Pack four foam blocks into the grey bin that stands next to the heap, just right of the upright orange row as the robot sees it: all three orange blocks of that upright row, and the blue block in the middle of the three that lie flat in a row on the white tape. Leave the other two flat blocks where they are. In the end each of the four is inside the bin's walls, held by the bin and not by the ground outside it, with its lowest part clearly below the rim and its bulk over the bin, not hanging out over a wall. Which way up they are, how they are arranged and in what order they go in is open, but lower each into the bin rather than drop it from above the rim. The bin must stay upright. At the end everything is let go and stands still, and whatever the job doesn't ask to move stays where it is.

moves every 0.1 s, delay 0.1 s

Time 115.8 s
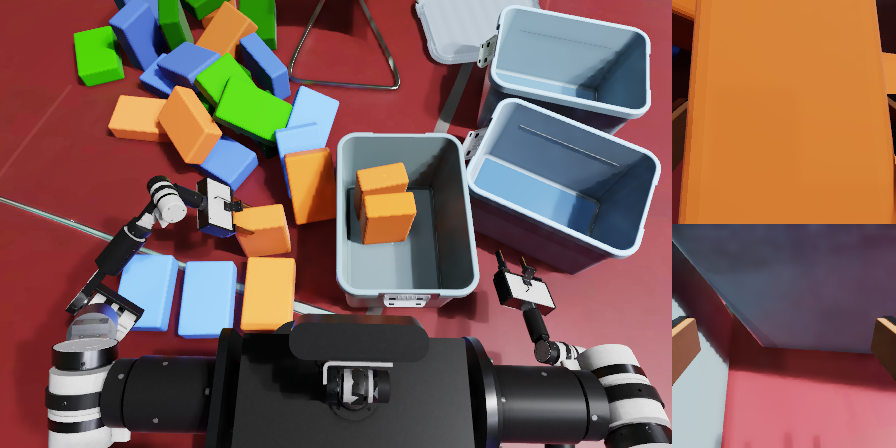C566 R620802362499536593593535488074e622786207 L437800386557582509515500401074e348771317

L506509500499500500463
L503503499499500500463
L501501500500500500468
L500501500500500500469
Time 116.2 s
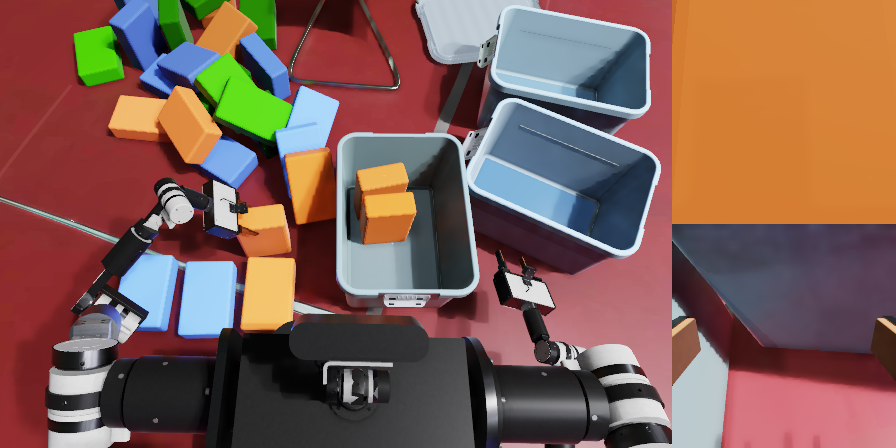C566 R620802362499536593593535488074e622786207 L439803386557582509515500401068e349772318

L500500500500500500469
hold
L500485500
L500470500
L500455501
L500446501
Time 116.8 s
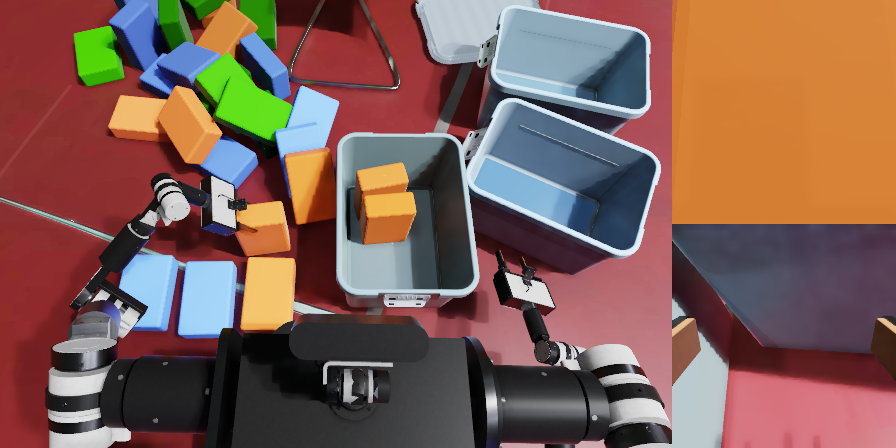C566 R620802362499536593593535488074e622786207 L439792386557582508515499401067e349768322

L500441502501500500470
L500440502501500500471
L501438502501500500471
L501438502
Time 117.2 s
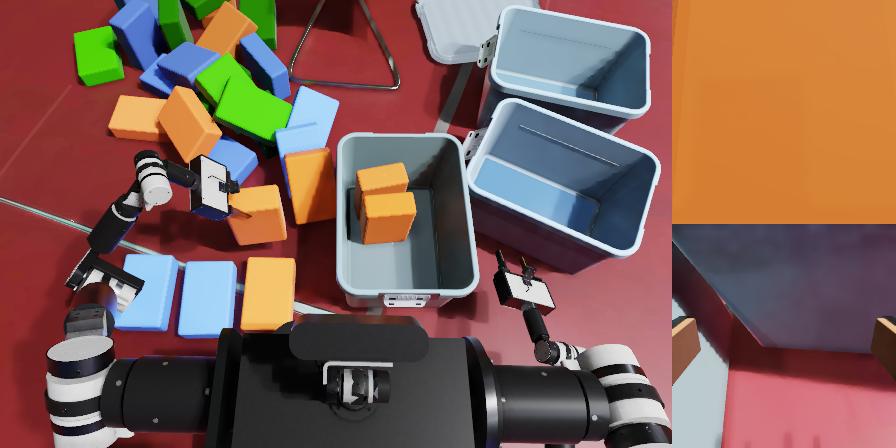C566 R620802362499536593593535488074e622786207 L439766386556582508515500401066e350756334

L503438501
L506440501500502500490e514465530
L518444499e524466531
L531447498501503499490
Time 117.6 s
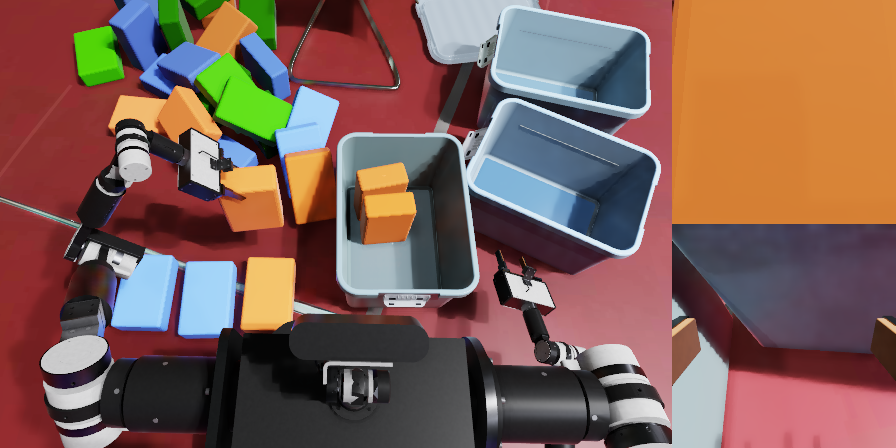C566 R620802362499536593593535488074e622786207 L443740385556582507513499401066e356741346

L542460496501504500490
L551469495501503500490
L556481494
L559489493500502500490e555494515
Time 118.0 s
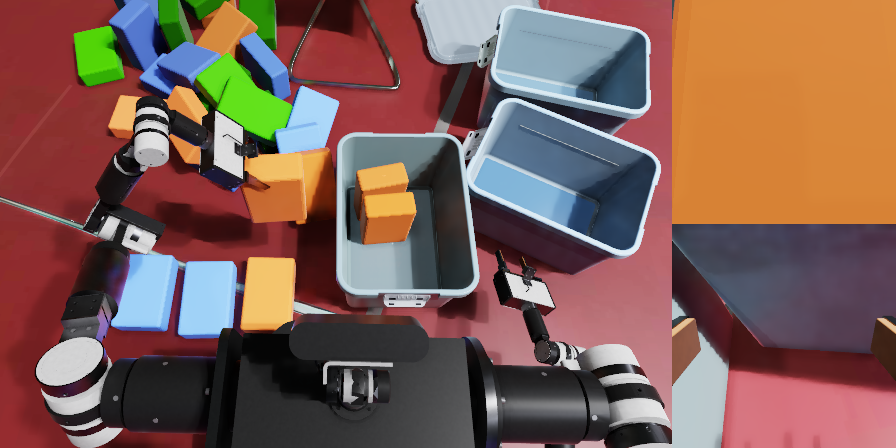C566 R620802362499536593593535488074e622786207 L464727383557582505509500400066e373731356

L560495493500503500490e558499511
L562498492500503499490
L560499492500503500490
L559499493
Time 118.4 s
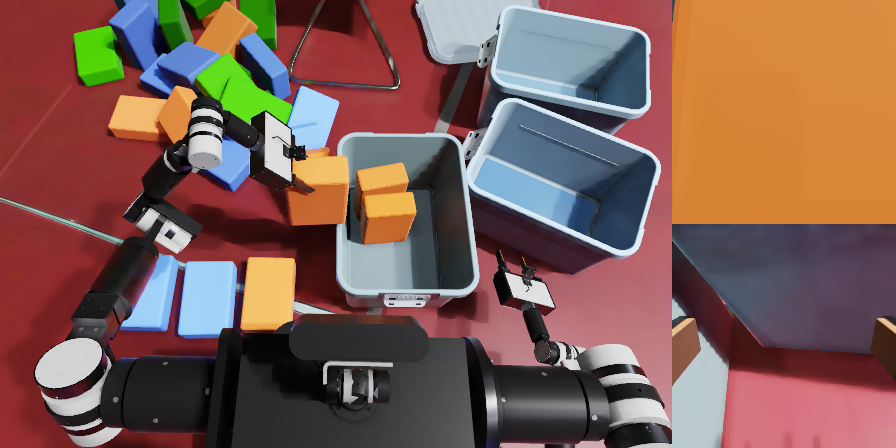C566 R620802362499536593593535488074e622786207 L490726380557582503505500400066e396728360

L560499493500502500490e553495499
L560499492500503500490e553494496
L561499491500503499490
L560500492500503500490
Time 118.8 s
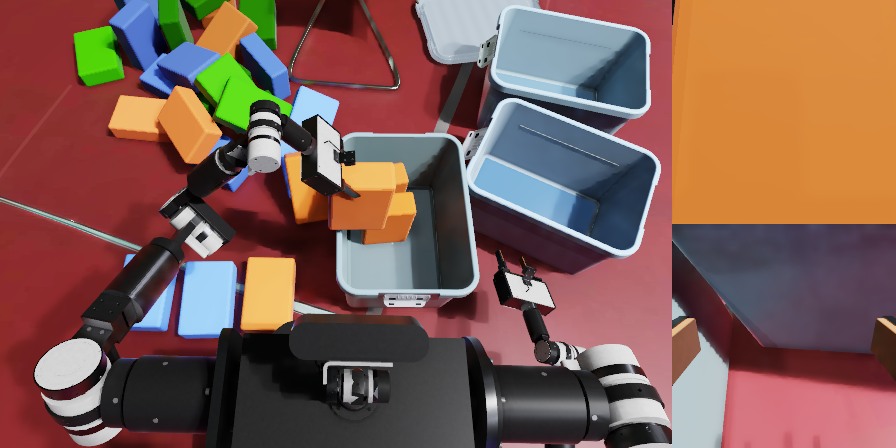C566 R620802362499536593593535488074e622786207 L516726376557582501502500400067e416726359

L551515493
L541530494500502500490
L525544496e505519494
L512552498e494527494
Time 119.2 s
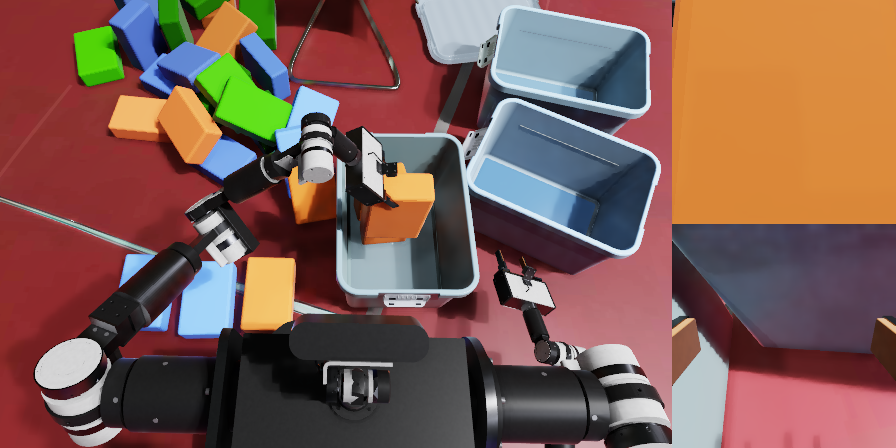C566 R620802362499536593593535488074e622786207 L534738373558582499499500400066e426728355

L503555500
L500555499
L499555499
L500554499
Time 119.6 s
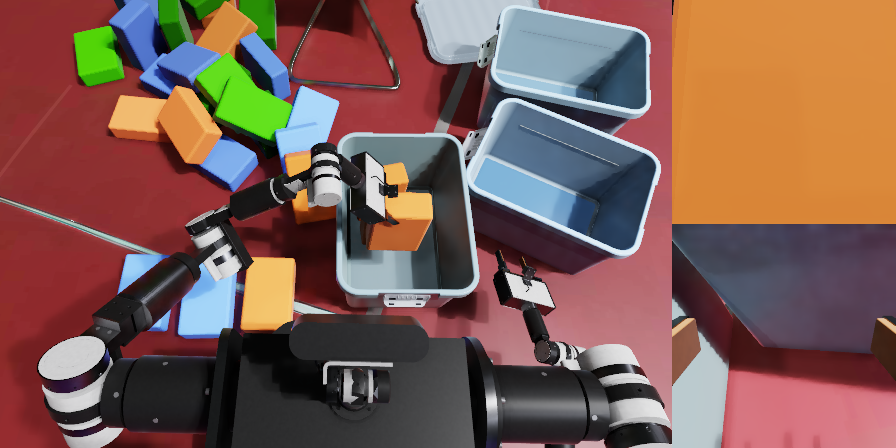C566 R620802362499536593593535488074e622786207 L535761374557582499499500400066e423742351

L500555499
L499555499e498537479
L499553499e501537476
L500550498
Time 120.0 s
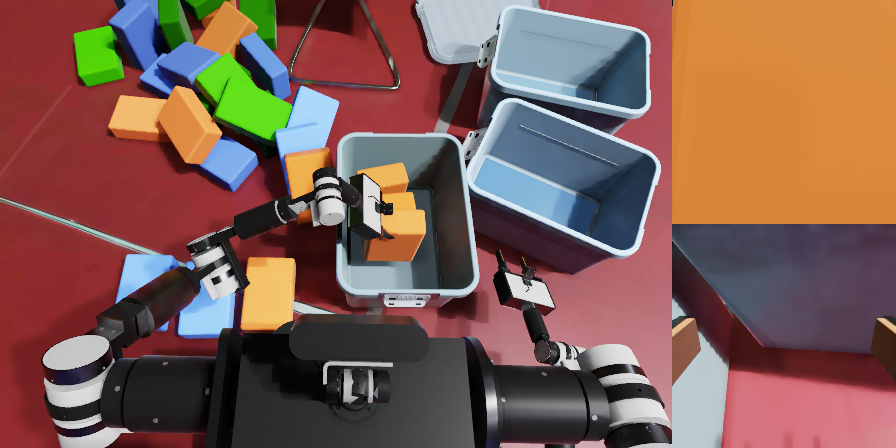C566 R620802362499536593593535488074e622786207 L535785374557582499499500400067e421755344

L499539499
L499530499
L500522500e505516485
L500517500e507515485
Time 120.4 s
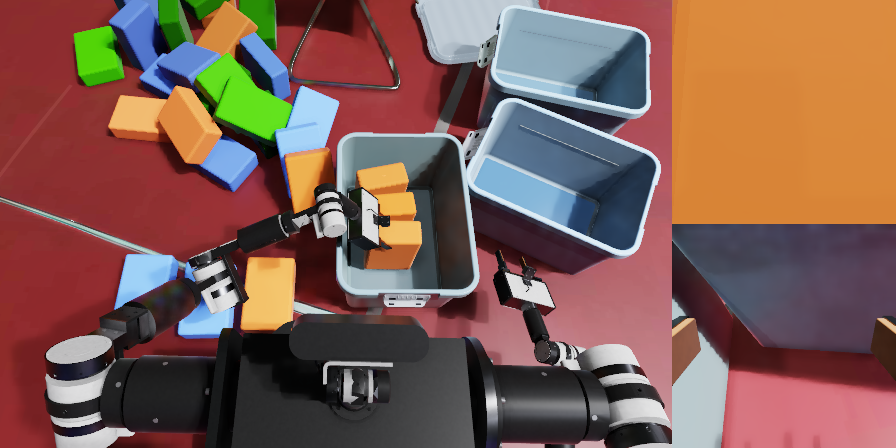C566 R620802362499536593593535488074e622786207 L535799374557582499499500400067e420763339

L501509499500500500514
L500503499500500500508
hold
hold
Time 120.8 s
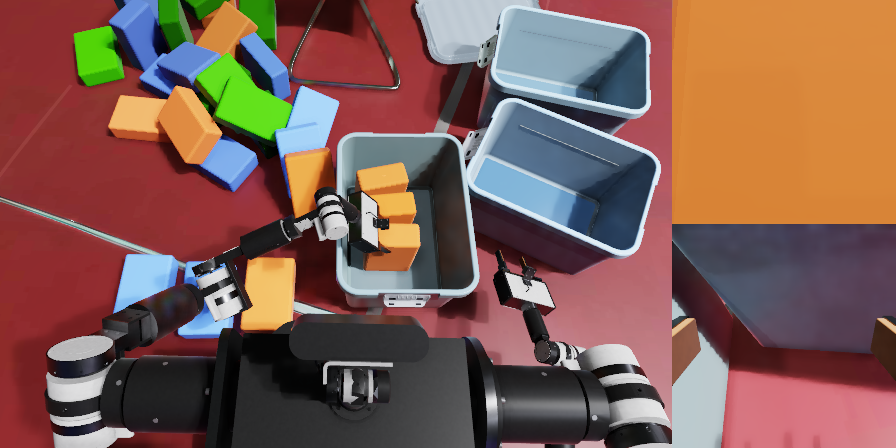C566 R620802362499536593593535488074e622786207 L535802373557582499499500400075e421765336

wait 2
L497487500
L494474500
L493469501
L492468501
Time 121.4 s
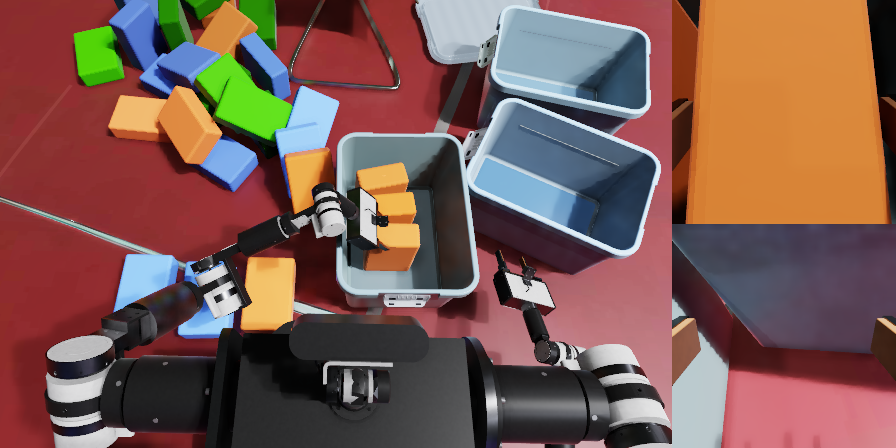C566 R620802362499536593593535488074e622786207 L533793373557582499499500400074e421763338

L490466501498495501500
L489464501497491503500e506487508
L475464500495486506500
L461466498492482507500
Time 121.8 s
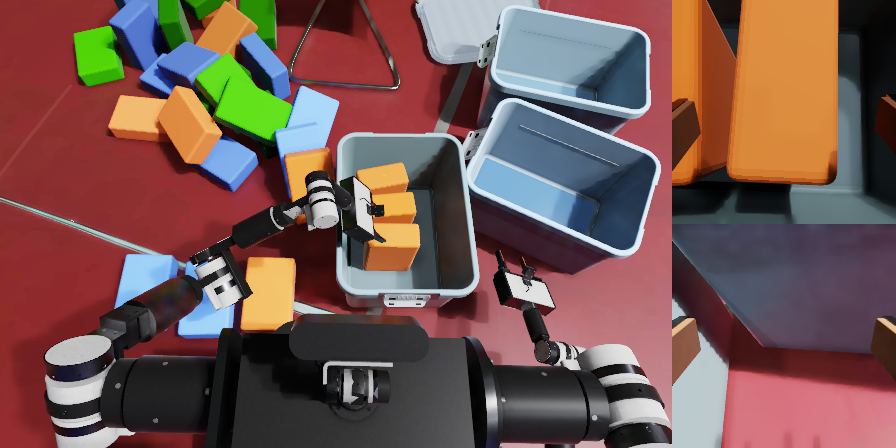C566 R620802362499536593593535488074e622786207 L525778373552586502513494401074e420759341

L450479498493483506500
L444491497494484506500
L443497496493484506500e470504504
L443500496493485506500e468504503
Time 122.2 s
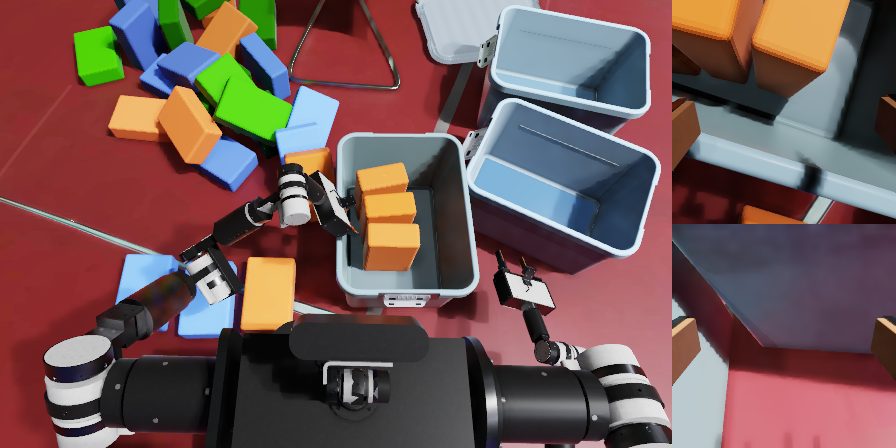C566 R620802362499536593593535488074e622786207 L501772372542591504539486409074e412759343

L441504497493485507500
L442507496493484507500
L444513496493484506500
L444518496493484506500
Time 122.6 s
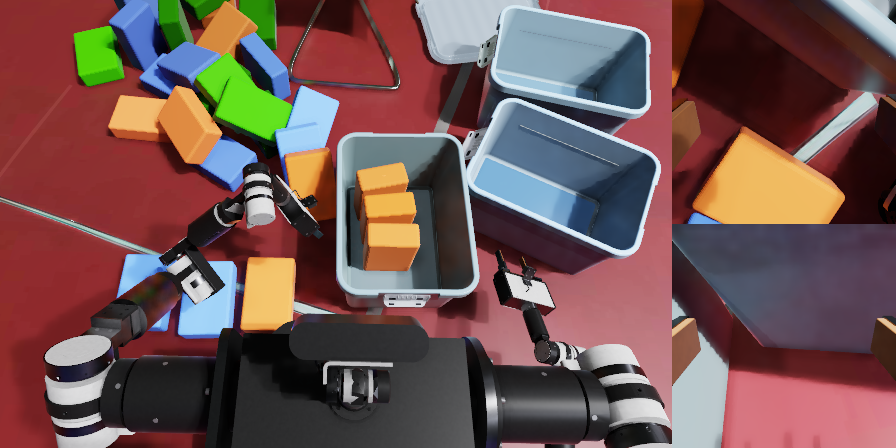C566 R620802362499536593593535488074e622786207 L476775371531595503561483423074e399763342

L445522496493484507500
L447525496493484507500
L448527496493484506500
L448527496493484506500
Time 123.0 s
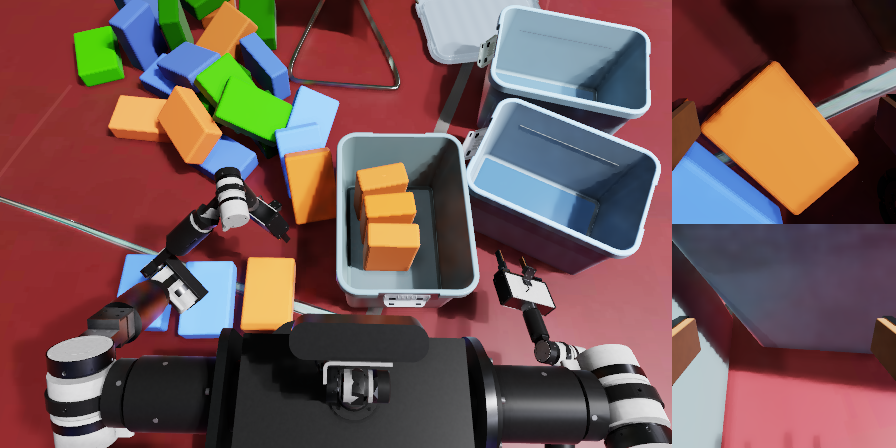C566 R620802362499536593593535488074e622786207 L452786369521598499580483442074e386769336

L448527495493484507500
L447527495493484507500
L448527495494485506500e477514477
L448527495494485506500e478513476
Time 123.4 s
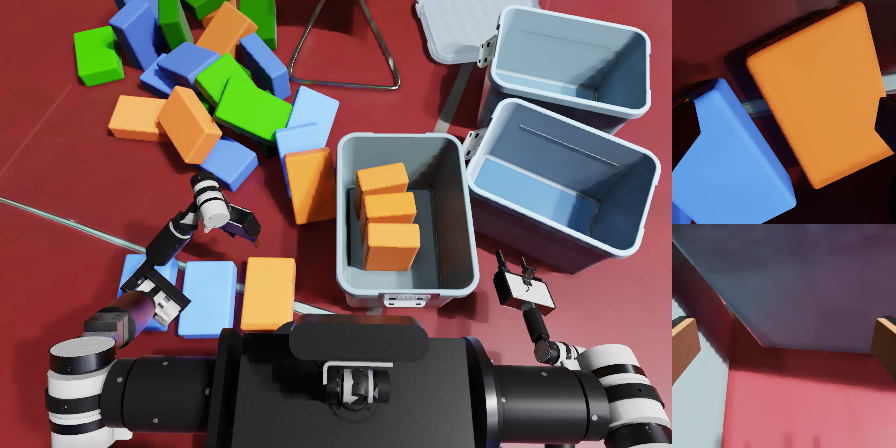C566 R620802362499536593593535488074e622786207 L429797368511599494593487464074e374775327

L450530495493484506500
L450532496492483507500
L457536496493484507500
L465538496494485506500
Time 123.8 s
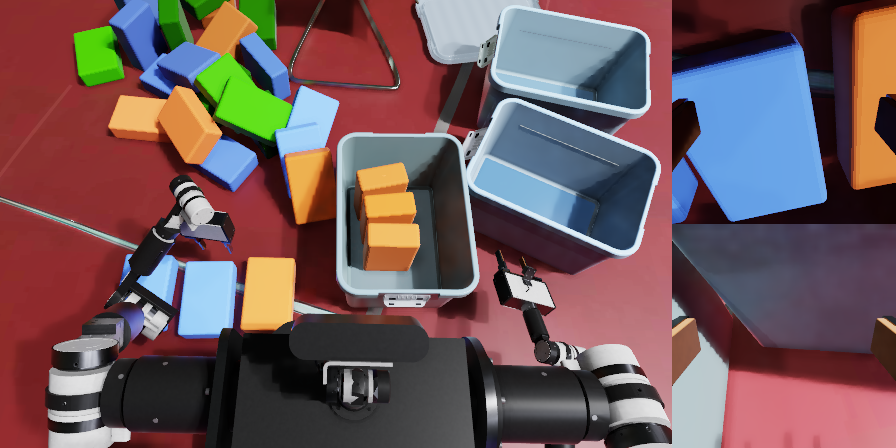C566 R620802362499536593593535488074e622786207 L408811367504599485599495489074e365779319

L475533496494488505500
L483527497495492504500
L491515499498496502500
L498503500e503503497
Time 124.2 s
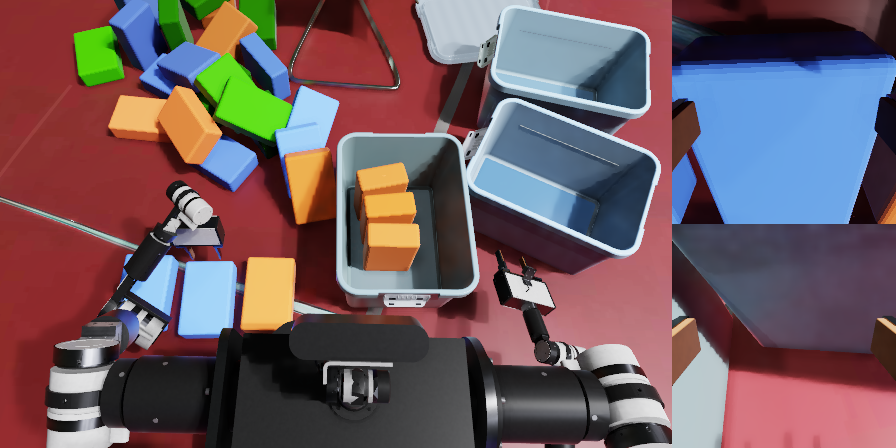C566 R620802362499536593593535488074e622786207 L400823366500598479600500502074e362781314

Le504503499
hold
hold
hold
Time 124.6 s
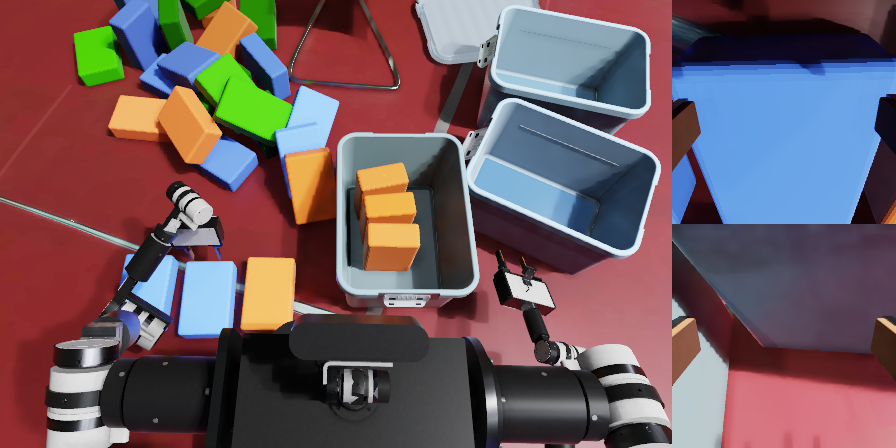C566 R620802362499536593593535488074e622786207 L400823366500598479600500502074e362781313

L499507497
L499514494
L500517493
L500517493
L500514495
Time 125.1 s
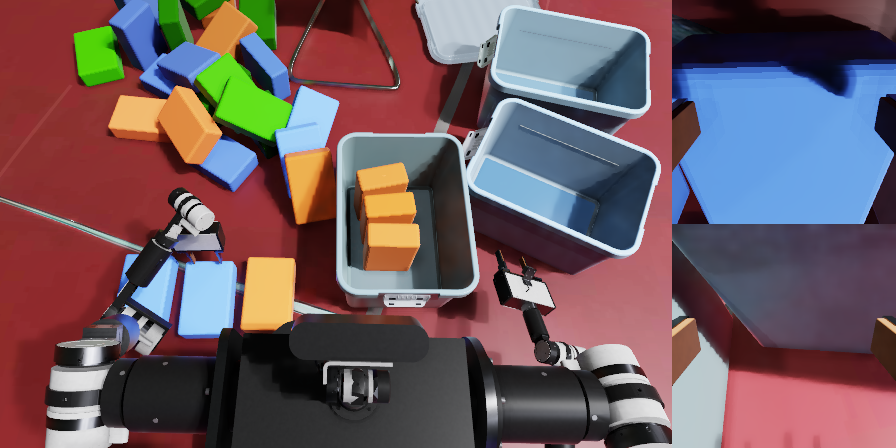C566 R620802362499536593593535488074e622786207 L400829364501598479600500502074e362783310

L500512497
L499509499
L499507499
L500504499
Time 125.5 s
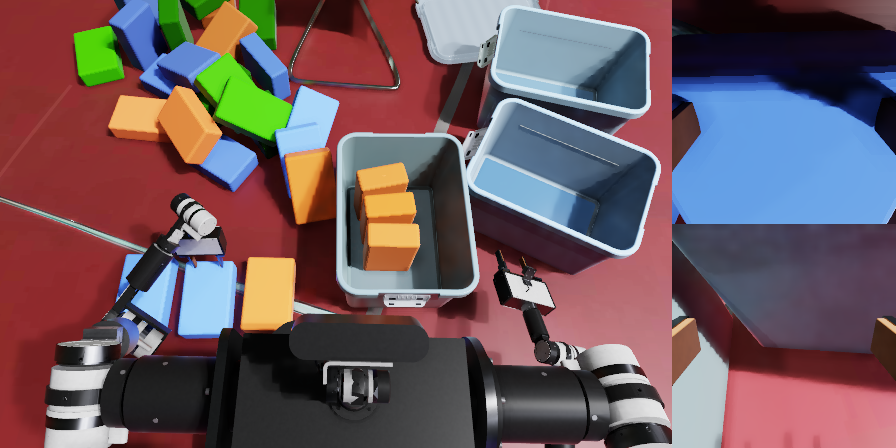C566 R620802362499536593593535488074e622786207 L400833363501598480600500502074e361784308

hold
hold
hold
L500501505
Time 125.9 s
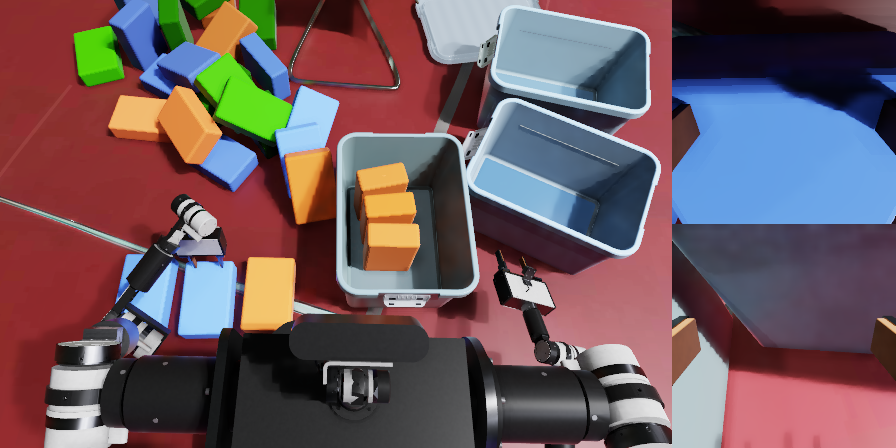C566 R620802362499536593593535488074e622786207 L400834363501598480600500502074e361784308

L500502509
L499501511
L499500512
L499500512
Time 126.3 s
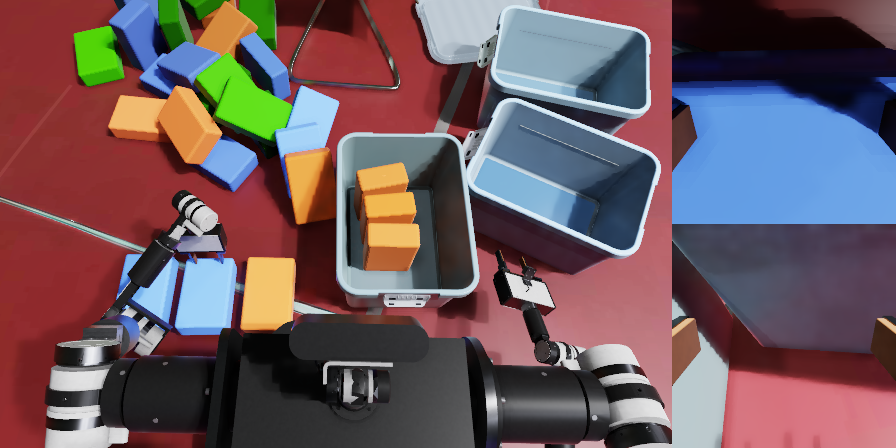C566 R620802362499536593593535488074e622786207 L400834367500598479600500502074e362783311

L500500512
L500502513
L499502514
L499503513
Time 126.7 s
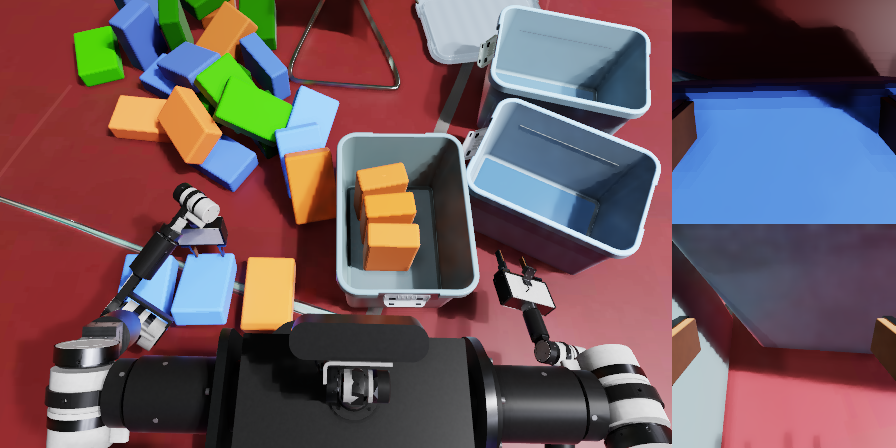C566 R620802362499536593593535488074e622786207 L400835373501598479600500502074e363781315

L500504512
L500505511
L499505510
L499506508
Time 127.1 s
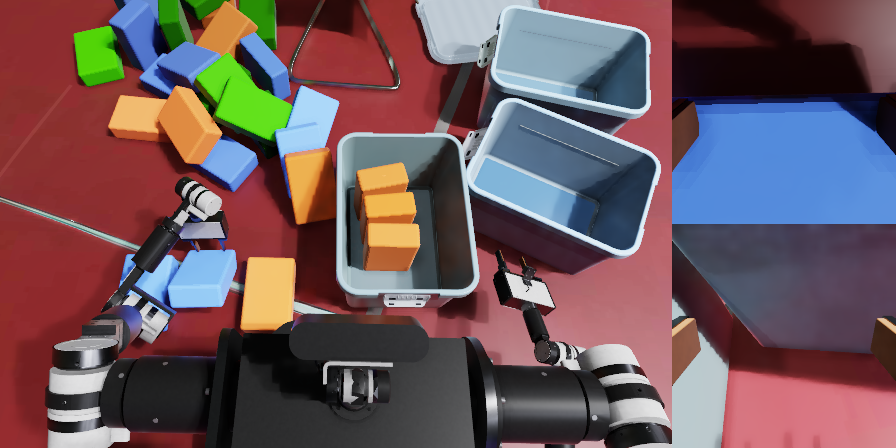C566 R620802362499536593593535488074e622786207 L399837378500598479600500502074e364779318

L500507507
L500508505
L500508504
L500508504
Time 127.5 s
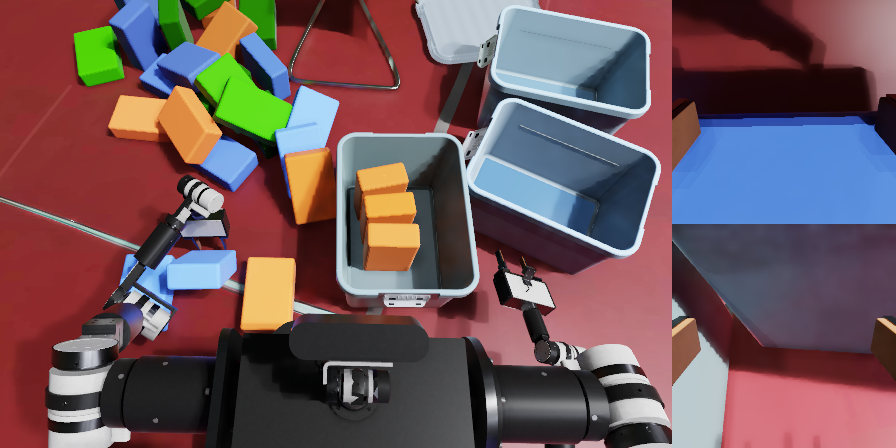C566 R620802362499536593593535488074e622786207 L399840380500598479600500502074e365778320

L500508504
L500508503
L500508502
L500506502
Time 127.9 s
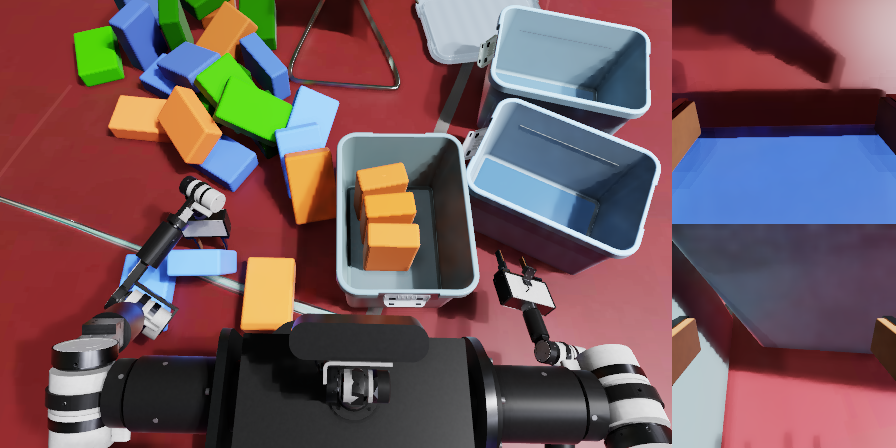C566 R620802362499536593593535488074e622786207 L399844382500598479600500502074e366778320

L500504503
L500488506
L500473508
L500461511
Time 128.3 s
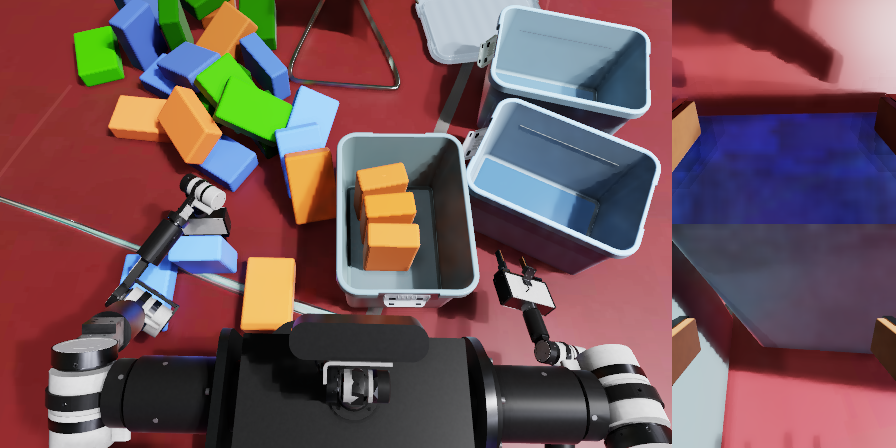C566 R620802362499536593593535488074e622786207 L399839384500598479600500502074e367776323

L500453511
L500449511
L500448511
L500470507e507492511
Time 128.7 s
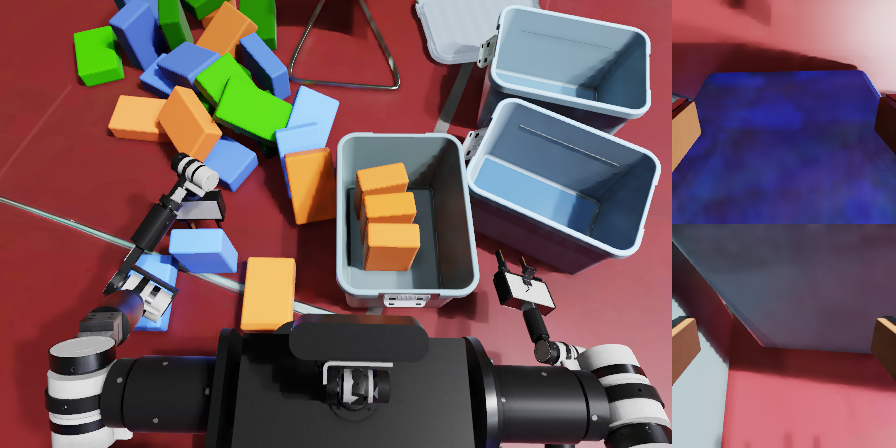C566 R620802362499536593593535488074e622786207 L399818388500598479600500502074e367771329

L501493503e506500502
hold
L500501500
L500500500
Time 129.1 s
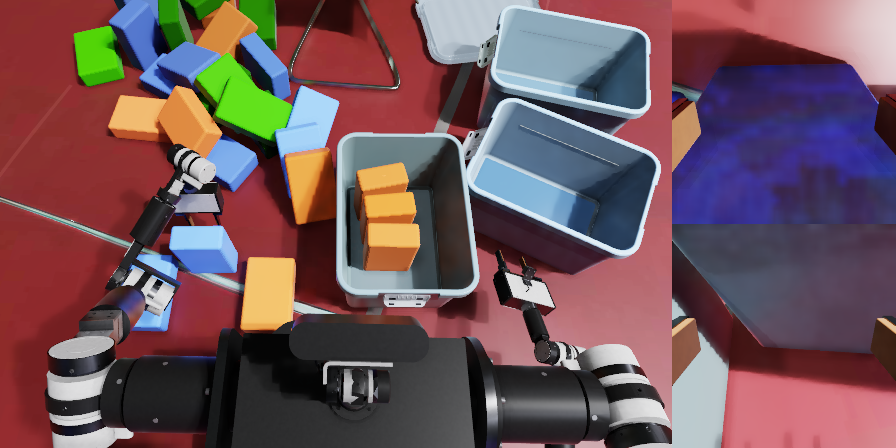C566 R620802362499536593593535488074e622786207 L399816388500598479600500502074e366769330

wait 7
L495489501505510496500
L489477501509521491500
L486474500510524490500
L486473501511523491500
L486472501511523491500
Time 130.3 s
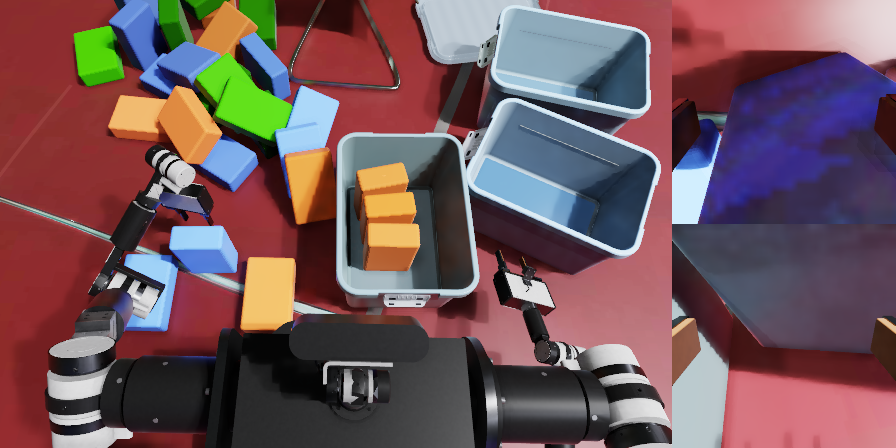C566 R620802362499536593593535488074e622786207 L394805389510599493594488467074e355767327

L487473500511524490500
L487473499511524490500
L486475498511523491500
L489479494511523490500
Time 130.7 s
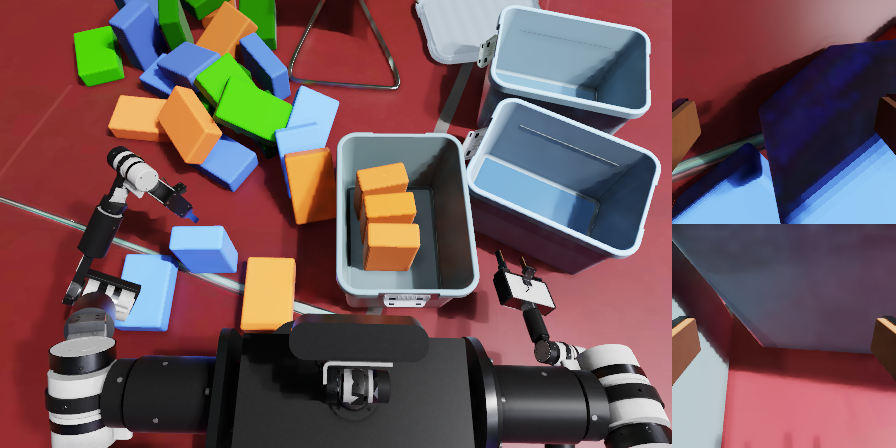C566 R620802362499536593593535488074e622786207 L389793389525597503572483433074e343765321

L491483490510524490500
L493489486510524491500e485503479
L495492482511524490500e487507476
L498498477511523490500
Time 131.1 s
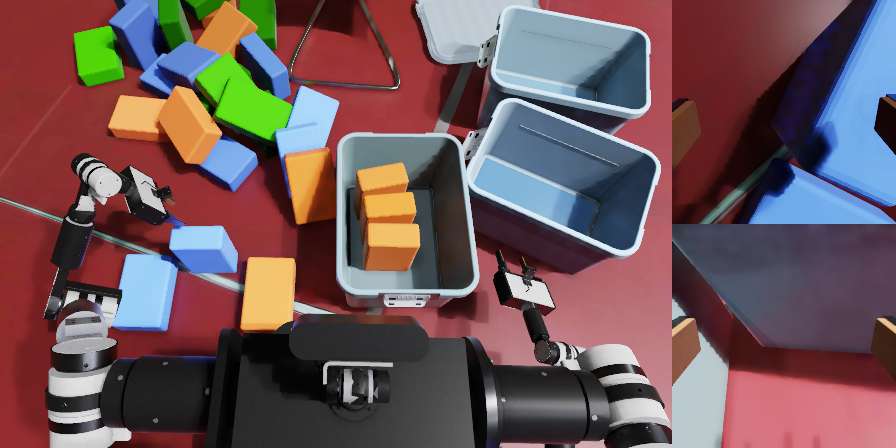C566 R620802362499536593593535488074e622786207 L387787383542590505538487409074e335765312

L499503474510523490500
L500505472510523491500
L501505472510521491500
L500503485504511495500
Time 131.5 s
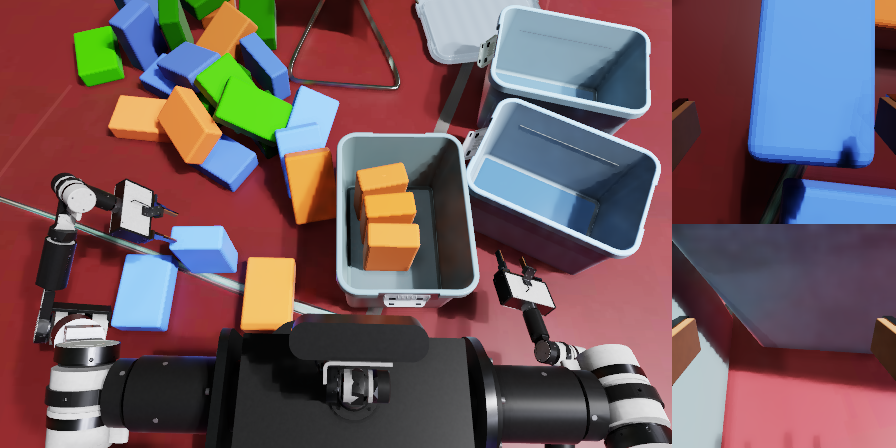C566 R620802362499536593593535488074e622786207 L387788371557582501502500400074e331768301

L499502497
hold
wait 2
L503505500
L506510500
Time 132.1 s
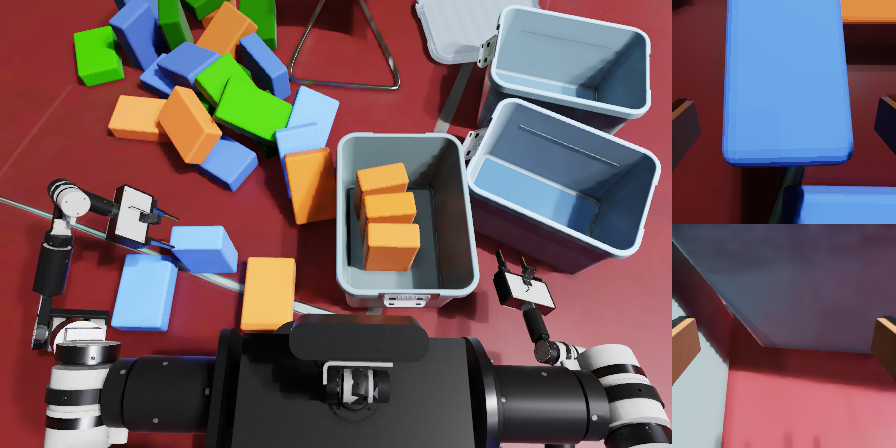C566 R620802362499536593593535488074e622786207 L388790371557582501502500400074e331769298

L507511500
L507511500
L508512500
L508511500
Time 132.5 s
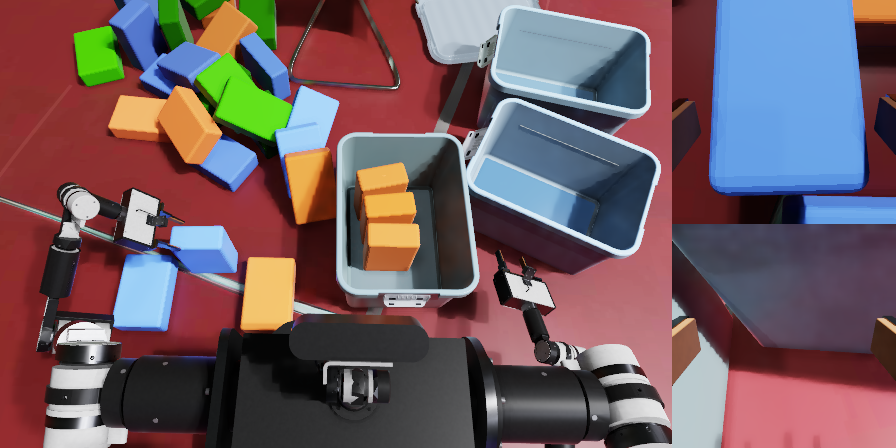C566 R620802362499536593593535488074e622786207 L390794371557582501501500400074e333771297

L509513500
L512517500
L512517499
L511516499
